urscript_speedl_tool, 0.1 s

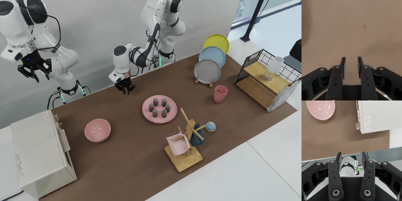R -508 690 691, 0 100 0, -94 0 -34, 44. L -161 1031 900, 1 100 1, -100 1 4, 25. Camera 1100, 0 78 63, 100 0 0

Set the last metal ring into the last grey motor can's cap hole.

speedl(in_tool([0.000, 0.000, 0.000, 0.00, 0.00, 0.00]), a=5) # right
rq_move(127) # right
speedl(in_tool([-0.025, 0.035, 0.029, 0.00, 0.00, 0.00]), a=5) # left
rq_move(181) # left
